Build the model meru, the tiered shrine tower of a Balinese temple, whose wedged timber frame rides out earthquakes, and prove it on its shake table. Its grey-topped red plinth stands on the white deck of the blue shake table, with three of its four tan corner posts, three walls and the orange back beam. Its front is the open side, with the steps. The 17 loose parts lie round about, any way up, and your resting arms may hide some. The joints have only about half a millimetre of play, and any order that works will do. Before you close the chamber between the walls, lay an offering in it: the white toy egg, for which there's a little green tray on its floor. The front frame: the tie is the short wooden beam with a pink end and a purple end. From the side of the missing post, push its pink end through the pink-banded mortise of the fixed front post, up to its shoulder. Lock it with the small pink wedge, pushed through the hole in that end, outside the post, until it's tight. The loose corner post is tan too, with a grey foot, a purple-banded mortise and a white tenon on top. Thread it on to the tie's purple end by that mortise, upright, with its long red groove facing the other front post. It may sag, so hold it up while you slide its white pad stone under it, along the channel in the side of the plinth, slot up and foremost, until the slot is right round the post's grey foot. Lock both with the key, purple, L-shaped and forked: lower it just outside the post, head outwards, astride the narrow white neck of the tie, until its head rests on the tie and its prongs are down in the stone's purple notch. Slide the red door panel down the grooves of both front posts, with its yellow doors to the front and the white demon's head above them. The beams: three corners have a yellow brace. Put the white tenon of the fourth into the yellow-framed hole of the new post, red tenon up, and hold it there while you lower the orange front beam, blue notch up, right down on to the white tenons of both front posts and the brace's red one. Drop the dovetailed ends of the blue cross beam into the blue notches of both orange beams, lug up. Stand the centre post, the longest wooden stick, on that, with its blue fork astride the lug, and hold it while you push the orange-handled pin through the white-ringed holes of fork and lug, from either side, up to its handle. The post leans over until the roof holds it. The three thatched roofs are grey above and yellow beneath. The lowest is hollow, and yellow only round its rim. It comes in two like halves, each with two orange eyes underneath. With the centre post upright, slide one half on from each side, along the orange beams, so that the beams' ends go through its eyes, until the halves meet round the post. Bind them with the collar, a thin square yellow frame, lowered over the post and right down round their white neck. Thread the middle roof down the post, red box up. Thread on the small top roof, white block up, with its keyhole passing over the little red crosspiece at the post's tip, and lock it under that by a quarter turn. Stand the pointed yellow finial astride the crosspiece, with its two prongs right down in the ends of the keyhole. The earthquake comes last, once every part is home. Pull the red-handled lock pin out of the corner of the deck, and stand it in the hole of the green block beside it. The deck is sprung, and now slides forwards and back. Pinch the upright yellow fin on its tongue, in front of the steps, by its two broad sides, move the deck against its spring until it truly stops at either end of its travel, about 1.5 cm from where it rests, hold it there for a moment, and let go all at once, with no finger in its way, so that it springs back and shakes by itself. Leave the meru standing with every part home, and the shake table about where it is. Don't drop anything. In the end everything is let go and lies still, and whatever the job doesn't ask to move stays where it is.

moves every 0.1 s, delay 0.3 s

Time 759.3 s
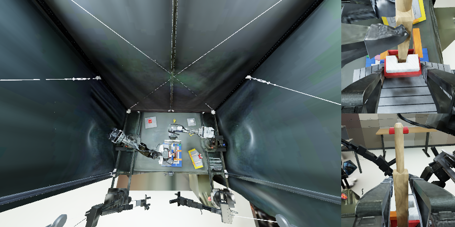C565 R507728258498498400400501502021 L502750260576565499499500400052

hold
L502501500
L503501500
L505501499
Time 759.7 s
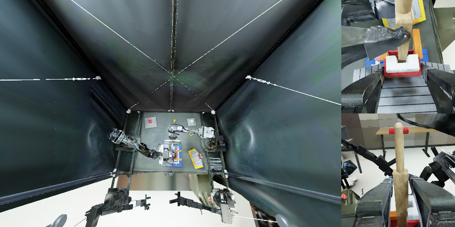C565 R507728258498498400400501502021 L502750260576565499498500400052

L506501499
L504500499
hold
hold
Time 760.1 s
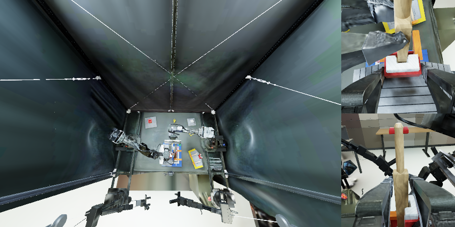C565 R507728258498498400400501502021 L504750260576565499498500400052

hold
R500500500500500500519 L500501500500500500514
R500499500500500500519 L500500500500500500509
R500499500500500500513 L500501499500500500506
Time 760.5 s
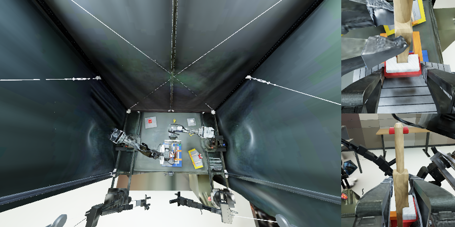C565 R507728258498498400400501502021 L504750260576565498498500400052

hold
hold
hold
hold
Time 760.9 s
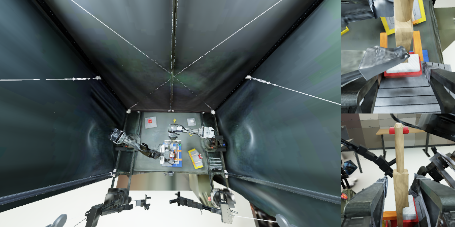C565 R507728258498498400400501502037 L504750260576565499498500400060

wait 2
R500499502 L498499500
R501499504 L497499500
R502499511 L493497500500500501500
R502499517 L489493500
R502500521500500499500 L481490500500500502500
R501502523501500497500 L476487501500500502500
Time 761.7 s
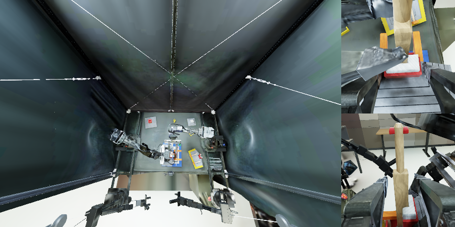C565 R507728259498498400400501502038 L504750260576565499498501400060

R506507518504501489485 L469492503500497504500
R510511513508502482485 L463499506499494506500
R522513505512504475491 L455507512498490508500
R532513500515505471500 L450514518498487510500
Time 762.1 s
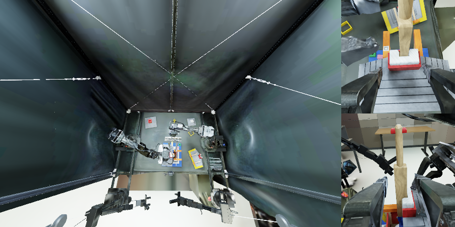C565 R507727267496500400400505504032 L498746261575566501500501400060

R539515499517507469500 L452515519498487509500
R541518500517508468500 L457514519499488507500
R543523496518508469500 L472511512499493504500
R544527491518507469500 L485508505500497502500
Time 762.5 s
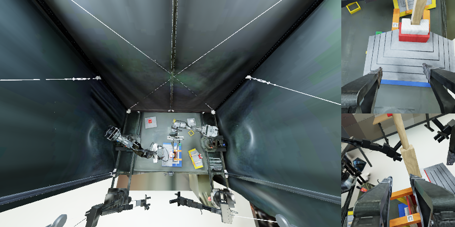C565 R516732268493519402408537513024 L484748266568573509514499401060

R544535481519504470500 L493507502
R545542472521500470500 L494506500
R544546469523497471500 L495506501
R545548471524496473500 L495506501
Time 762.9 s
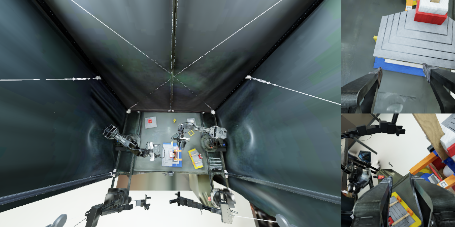C565 R530740266495543410431564534024 L478749269566574512520498402060

R543547478526497476500 L496504500
R542545484526498479500 L497503499
R540543490527498483500 L498502500
R540541494528499486500
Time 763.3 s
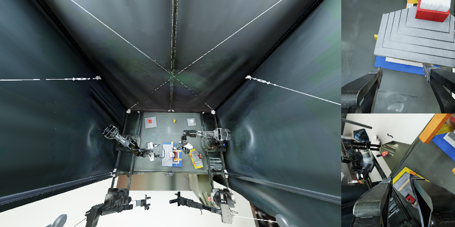C565 R545755257515566427454570554024 L477750269566574513520499402060

R539539499530499489500
R539538502531499491500
R535535507530499495500
R531533510530499499500
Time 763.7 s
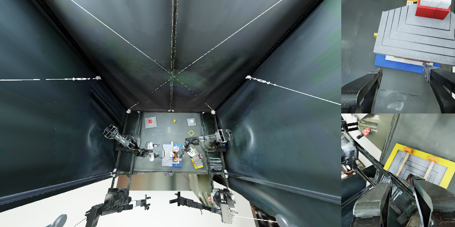C565 R558769254527584452466555577024 L476750269565575512520499402060

R526529513528499502500
R523526515527499504500
R517521518524499506500
R513518520521498506500
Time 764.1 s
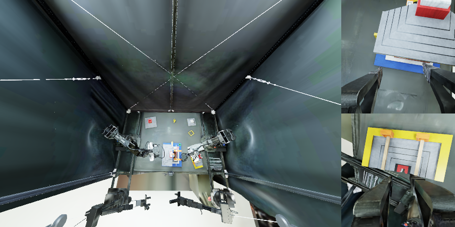C565 R568779257528595484469525592024 L476750269565575512520499402060

R508512515513498503500
R506508509507498500500
R505505506504498499500
R504505504503498499500
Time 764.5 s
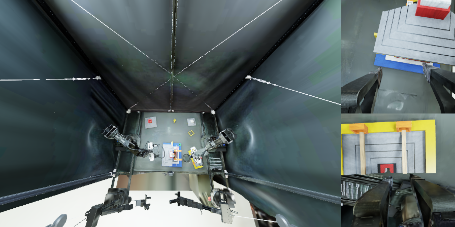C565 R572784261520598506468501595024 L476750269565575512520499402060

R504505504502498499500
R504505504502499498500
R503504502
R503503501
